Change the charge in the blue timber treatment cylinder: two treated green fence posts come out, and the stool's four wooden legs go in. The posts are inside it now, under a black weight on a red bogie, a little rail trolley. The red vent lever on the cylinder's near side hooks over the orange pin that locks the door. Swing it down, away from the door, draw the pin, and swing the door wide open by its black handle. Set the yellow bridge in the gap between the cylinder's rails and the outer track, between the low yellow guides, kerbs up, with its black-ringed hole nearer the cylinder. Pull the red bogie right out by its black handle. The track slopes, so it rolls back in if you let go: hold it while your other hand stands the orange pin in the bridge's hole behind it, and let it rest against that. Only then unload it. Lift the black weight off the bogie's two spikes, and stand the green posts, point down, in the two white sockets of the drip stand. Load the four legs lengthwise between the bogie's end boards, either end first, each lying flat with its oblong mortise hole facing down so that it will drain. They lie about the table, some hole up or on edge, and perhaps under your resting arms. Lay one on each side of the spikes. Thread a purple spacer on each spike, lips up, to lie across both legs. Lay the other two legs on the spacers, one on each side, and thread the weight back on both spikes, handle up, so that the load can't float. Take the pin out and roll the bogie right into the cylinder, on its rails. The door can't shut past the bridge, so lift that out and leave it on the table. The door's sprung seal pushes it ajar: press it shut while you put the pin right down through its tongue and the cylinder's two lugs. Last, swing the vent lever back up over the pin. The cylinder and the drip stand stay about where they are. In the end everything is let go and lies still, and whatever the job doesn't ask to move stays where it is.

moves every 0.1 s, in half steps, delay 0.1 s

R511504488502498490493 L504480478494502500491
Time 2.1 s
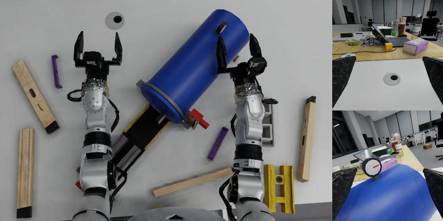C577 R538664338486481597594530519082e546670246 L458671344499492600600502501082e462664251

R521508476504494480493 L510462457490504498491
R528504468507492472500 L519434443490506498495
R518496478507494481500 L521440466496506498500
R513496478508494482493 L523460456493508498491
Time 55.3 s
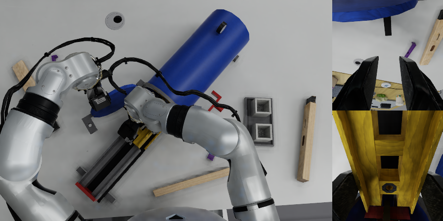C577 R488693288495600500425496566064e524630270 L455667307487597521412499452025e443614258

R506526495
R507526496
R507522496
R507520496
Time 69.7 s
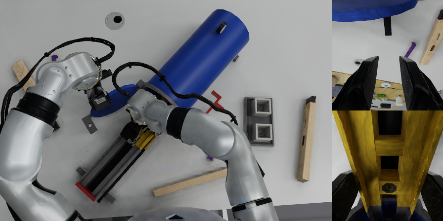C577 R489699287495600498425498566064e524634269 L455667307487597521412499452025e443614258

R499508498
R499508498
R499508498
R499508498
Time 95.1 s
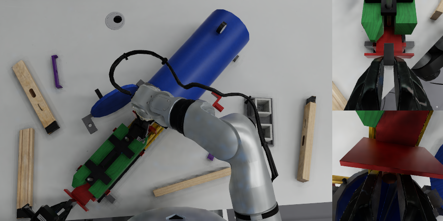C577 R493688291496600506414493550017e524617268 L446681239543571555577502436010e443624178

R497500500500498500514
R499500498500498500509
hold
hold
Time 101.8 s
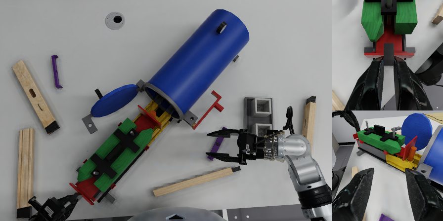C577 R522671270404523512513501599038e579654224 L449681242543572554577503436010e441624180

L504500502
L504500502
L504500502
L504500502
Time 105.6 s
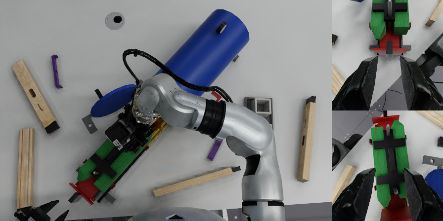C577 R476664269452579461433496574035e536631271 L445671239542572555577503436027e446618177

R492516507508490491500e477476499
R494516502505490493500
R491516502502490493500
R491514502505490493500
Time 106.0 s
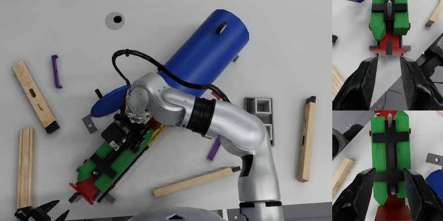C577 R475668269459582460428498570035e532629271 L445671239542572555577503436027e446618177

R494508505505492493500
R497504505505496496500e490484498
R497500505e494484500
R496498501
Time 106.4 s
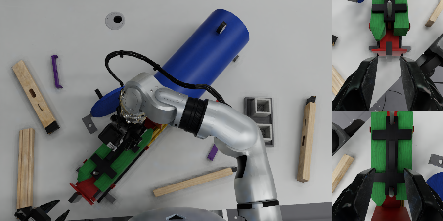C577 R475669269464584460425499566035e530628271 L445671239542572555577503436027e446618177

R495498504
R495496504
R495496504
R495496504
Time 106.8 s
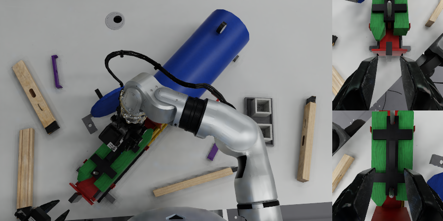C577 R475669269463584460425499567035e530628271 L445671239543572555577503436027e446618177

R495496504
R495496504
R494496502
R494496502
R494496502
R495496504
R495496504
R496496501
R497496500
R497496500
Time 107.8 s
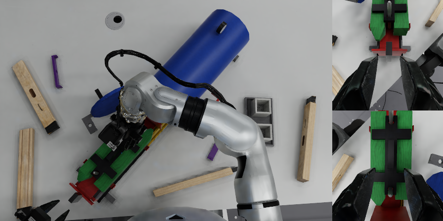C577 R475669270463584460426499567035e529627271 L445671239543572555577503436027e446618177

R497498500
R498498501
R498498501
R498498501
R497498503
R497498503
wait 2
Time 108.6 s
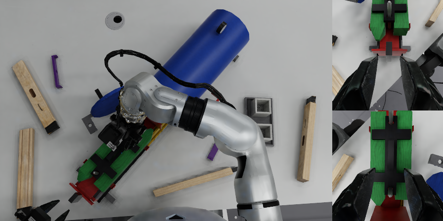C577 R475669270463584460426499567035e529627271 L445671239543572555577503436027e446618177

hold
hold
hold
hold
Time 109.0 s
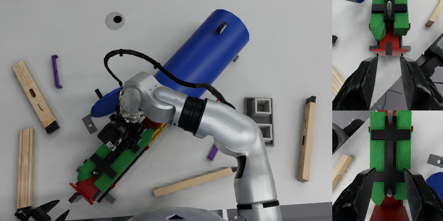C577 R475669270463584461426499567035e529628271 L445671239543572555577503436027e446618177

R493514492
R488528486
R485534483501500502500
R489530488
R494526490
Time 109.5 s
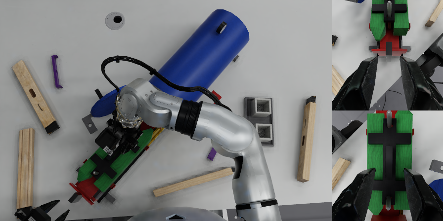C577 R472673267462584460426498567035e528629271 L445671239543572555577503436027e446618177

R496522493
R496520493
R495518494
R496520493e494500500
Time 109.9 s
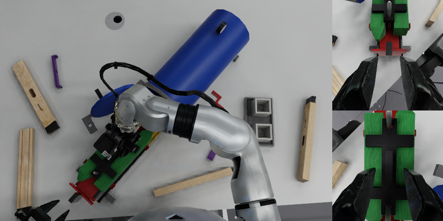C577 R471676266462584461425498567035e527631270 L445671239543572555577503436027e446618177

R498520494e494500500
R498514494
R499506498
R499504498
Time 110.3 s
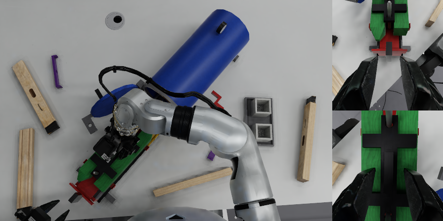C577 R470678265463584461425497567035e527631270 L445671239543572555577503436027e446618177

R502502499500500500465
R502502499500500500465
R502502499499500498481
R501502502500502500491
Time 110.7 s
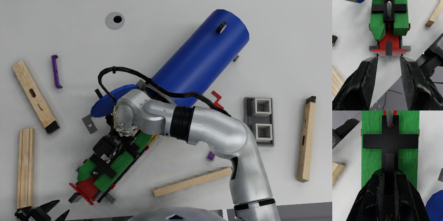C577 R470678265463584461425497566010e526631270 L445671239543572555577503436027e446618177

R500502500500502500491
R500502500500502500491
hold
hold
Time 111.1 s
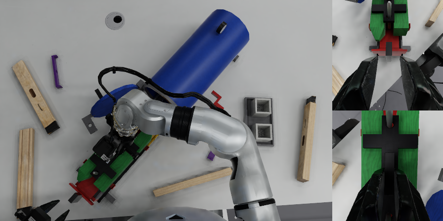C577 R470678265463584461425497567010e526631270 L445671239543572555577503436027e446618177

hold
hold
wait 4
R501472502
R503442503
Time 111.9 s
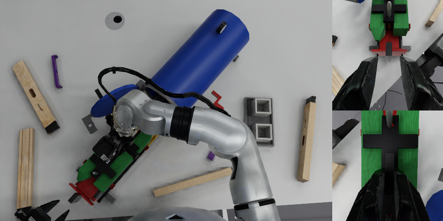C577 R470678265463585462426498567010e527630270 L445671239543572555577503436027e446618177

R501440502
R498432501497500503491
R498424501495502504491
R496430501
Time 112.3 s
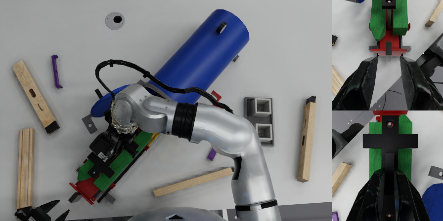C577 R470667266462584462427498568010e527625270 L445671239543572555577503436027e445618178

R496434495491508508491 L487502528505494493500
R493430492486516512491 L474504555509488486500
R493424492485518516491 L465506566510482484500
R498438489485518516491 L465508566507482483507
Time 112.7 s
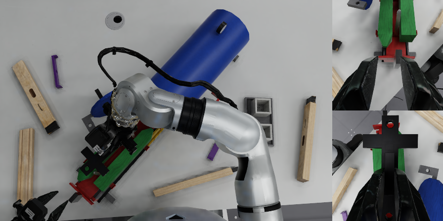C577 R470656266454580460433499575010e530620270 L443671247545566560579502439027e440622181

R508454488485520516491 L466508570505484482507
R514464485486520515491e547490502 L467508572505484482500
R522472483488522513491e557496501 L476510572501486483505
R529478482488522513491 L487512573498490483505
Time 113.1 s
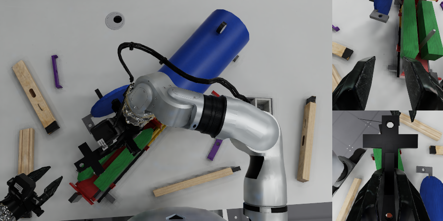C577 R472650265442572463446500584010e538620271 L438672260547558566583496445035e432626190

R531482481489520512491 L493512570497492484500
R537484481492522512491 L518514556493496492500
R542488479492524512491 L542516545489502499500
R545490479492522512491 L559514536488508505500
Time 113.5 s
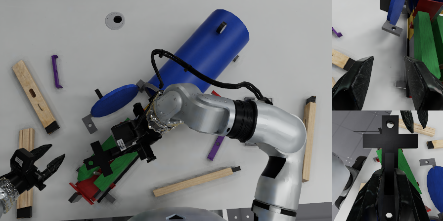C577 R480650264432567470462503593010e550622269 L441674271549558565584489446038e427628200

R547492477495520510491 L568510523491510511500
R552494481495522510491 L576508510492512515500
R555498481497522508491 L581506504495512518500
R559502480497524508491 L581504501496512522500e494488535
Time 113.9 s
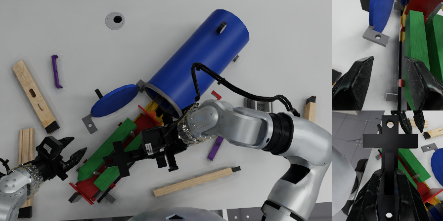C577 R490651261425563480478505598010e563626263 L454677274548566558581492441038e425624207

R564504479498524507491 L581504495497512527500
R559504480498522507491 L574506491496512525500
R557504479500520506491 L545506490495508515500
R559506482500522506491 L517502498
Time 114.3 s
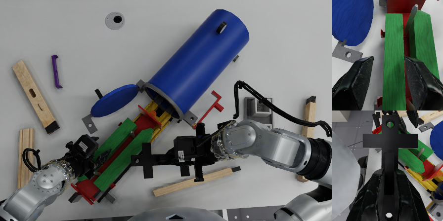C577 R502654259423563493497507600010e576625249 L466678273543574552576501435038e424621214

R563510484500524503491 L501498504
R563508484501520504491 L502496506
R560508487505518503491 L501494507
R559508491508516503491 L501494507
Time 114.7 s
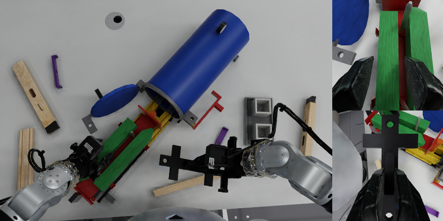C577 R517659257426567506518511598010e581615230 L466679272542574552577501436038e424620215

R529496493508506509491 L501494507
R535506491501510507491 L501494507
R555522489497518500491 L501494507
R576538492490524495491 L501494507
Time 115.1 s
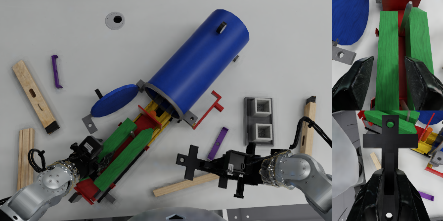C577 R524659258426565517524502597010e577605219 L466679272542574552577501436038e424620215

R552542483482518497491 L501494507
R531538478477512499491e508522488 L500496503
R509514486490504501491e505514493
R505510488492502499491
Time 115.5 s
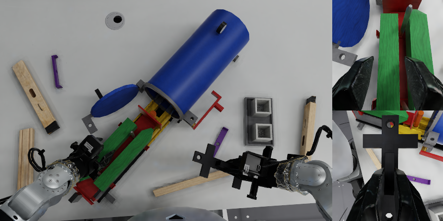C577 R530663257428567519531506595010e578610214 L467678273542574553577501436038e424620215

R504508489493500501491
R501504492
R500500494
R499500496
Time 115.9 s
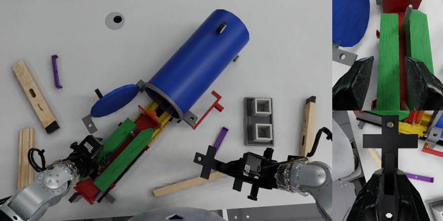C577 R530664256428567518532508595010e579610214 L467678273542574553577502436038e424620215

R499500496
R499502496
R499500496
R499500496
R502500496
R502502496
R500502494
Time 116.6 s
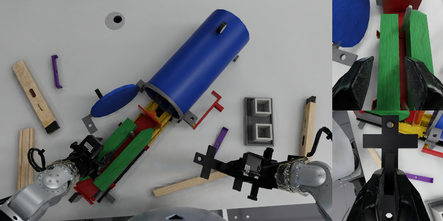C577 R530664256428567518531508595010e579610214 L467678273542574553577502436038e424620215

R499502496
hold
hold
R499500496
R499500496
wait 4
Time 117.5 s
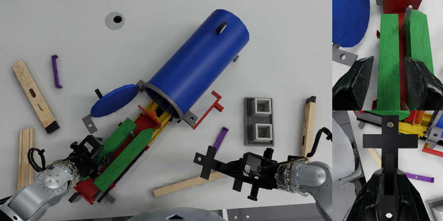C577 R530664256428567518532509594010e579610214 L467678273542574553577502436038e424620215

hold
hold
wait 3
R508506506496490493491 L473488500
R515514514494482487491 L445476498
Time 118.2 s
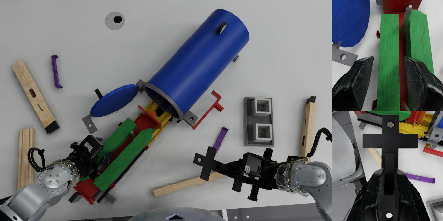C577 R530664255428567515529510595010e579611215 L466677273544573553576501435038e424621213

R520514520494482484491 L435476499
R523516523495480483491 L431474497500500506500
R525516526495474483491 L428470497
R524514524498476486491 L431472500
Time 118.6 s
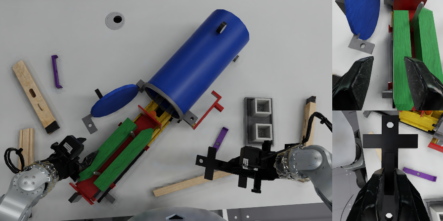C577 R533667258433574500515514598010e581613223 L455672272543573553577501436038e424626206

R529516527499476487491 L487494503
R531520529501474489491 L537516505
R528520529502474490491 L558524502
R541530528506478498491 L567530497
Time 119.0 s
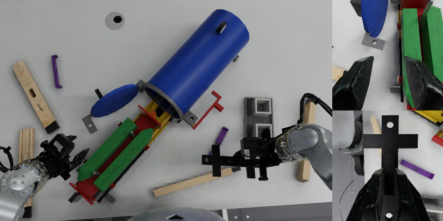C577 R538671262438578488500515599010e582616232 L456673273541574554576505436038e424625207

R552540529508478503491 L572532500499498496500
R551538527510482505491 L567530497498498494500
R551536516515502508491 L540522494496496493500
R556540504519520513491 L513512494496494495500
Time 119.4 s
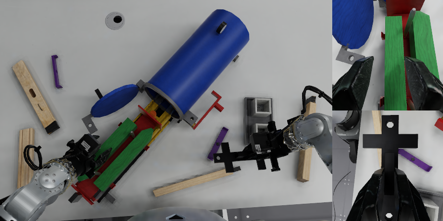C577 R547679264438577485491512599010e582620236 L466677274542573554576504435038e424622214

R538526501515518511491 L503504497497496497500
R527514503514524507491
R527514500513534502491
R532520488507544499491
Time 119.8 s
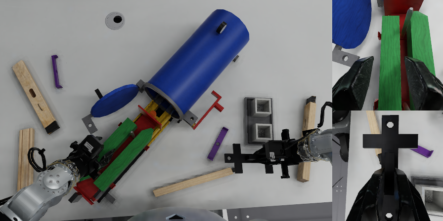C577 R554685262434575500506506600010e583620232 L467677273542573554577504436038e424621215

R525518486507544499491
R523516487505544496491
R522516486502544493491
R522516486499544490491
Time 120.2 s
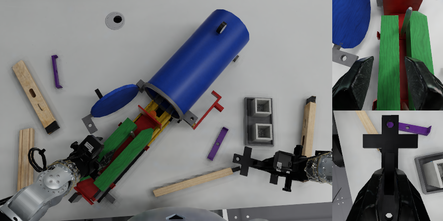C577 R558689259439577518532503595010e583617227 L467677273542573554577503436038e424621215

R524518482497544487491
R524518482495542486491
R524518479494542484491
R523522480494540484491
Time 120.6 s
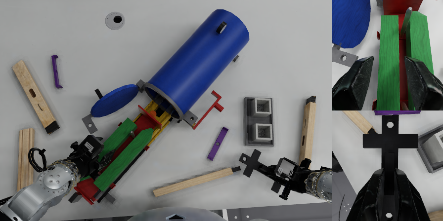C577 R562692256452582531554501584010e582613223 L467677273542573554577503436038e424621215

R520526480492536485491
R512530487494524490491
R511528491496514495491
R507526496497506497491
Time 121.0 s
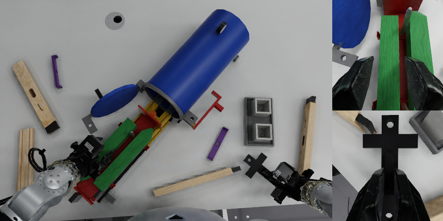C577 R563696254462586534566499575010e581613223 L467677273542573554577503436038e424621215

R507522496
R506520498
R506520495
R506518498
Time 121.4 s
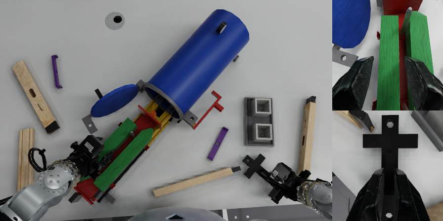C577 R563700254462586534567499575010e582616225 L467677273542573554577503436038e424621215

R507516496
R507510496
R506506495
R505504496
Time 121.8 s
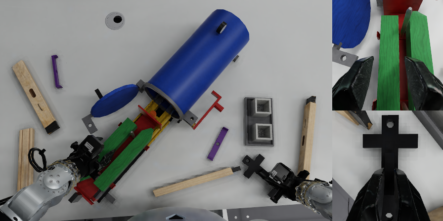C577 R564701254463586535567499574010e583617226 L467677273542573554577503436038e424621215

R502504496
R503502495
R503502495
R503502495
R505502496
R505502496
R503502495
R503502495
R505502496
R505502496
R505502496
R503502495
R503502495
R505502496
R505502496
R505502496
R503502497
R503502497
R502502496
R502502496
R502502496
R502502496
R502508496
R503514497
R502518499
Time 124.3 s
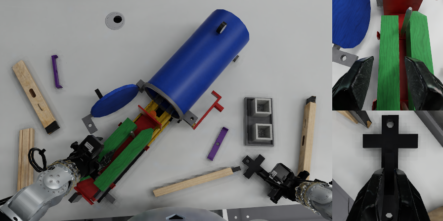C577 R564703253463586534567499574010e583618226 L467677273542573554577503436038e424621215

R504516499
R503516497
R503516497
R503520497
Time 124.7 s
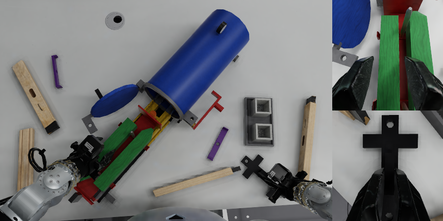C577 R564704254462586535567499574010e583620227 L467677273542573554577503436038e424621215

R500500500500500500491
R500500500500500500491
R502502496
R503504497
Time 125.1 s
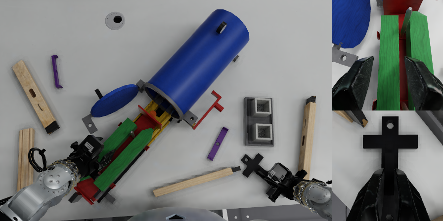C577 R564705255462585537567498574010e584620228 L467677273542573554577503436038e424621215

R502502496
R502502496
R502502496
R502502496 Le496530490
R503502495 Le495558483
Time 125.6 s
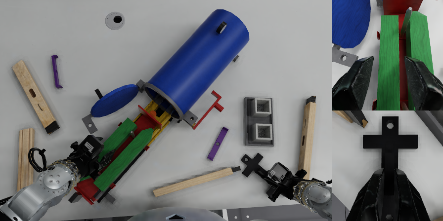C577 R563705255462585537567498574010e584620228 L467676274542572556578504437038e424624214

R502502496 L499510490e497576481
R502502496 L498520480490502504500e502576487
R502502496 L497516484493502504500e508576493
R502502496 L495512488494502505500e514576501
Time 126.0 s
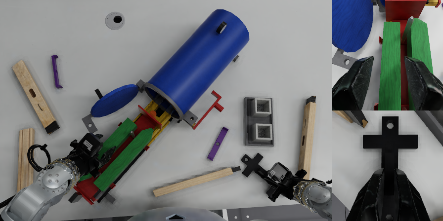C577 R563705255462585537567498574010e584620228 L468676274544571555578501437038e424636212

R502502496 L493508492495502507500e515566505
R502502496 L493508492497502508500
R502502496 L493508492498500507500
R502502496 L496504495
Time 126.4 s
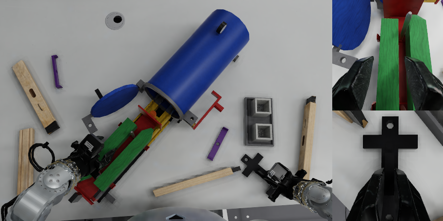C577 R563705255462585537567498574010e584620228 L467677273543572554578502437038e426645213

R503502497
R503502497
R503502497
R502502496
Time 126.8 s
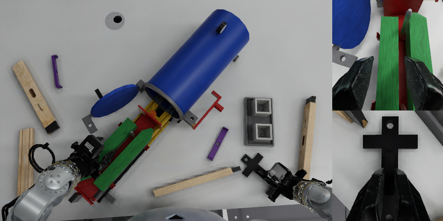C577 R563705255462585537567498574010e584620228 L467677273542573554578502437038e426646212

R502502496
R502502496
R502502496
R502502496
R502502496
R502502496
hold
R502502499500500500518
R502502499500500500518
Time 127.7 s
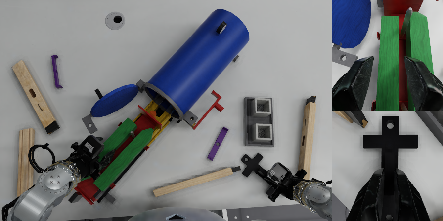C577 R564705254462585536567498574014e584620228 L467678273542573554578503437038e426646212

R498500501500500500513
R495496507
R495496507
R495494510
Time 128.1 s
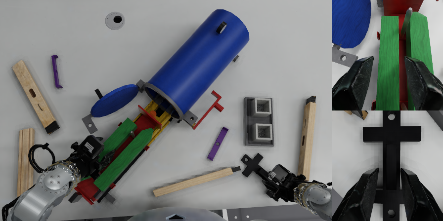C577 R565706253463586535568499574027e584620228 L467678273542573554578503437038e426646212

R495494510
R501472504 L511518512498502501500
R507452499 L520532523
R507450499 L521538524
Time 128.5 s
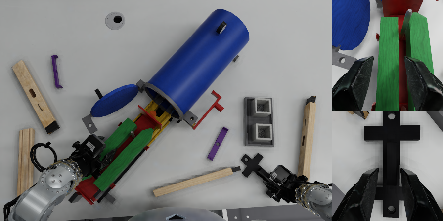C577 R566702252464587535568499573027e583618226 L469679275542572555577503436038e426647214

R497456503505498503500 L515534514
R492462507505496503500 L509526511
R494464508505496503500 L508518509
R494470508504496502500 L508512509
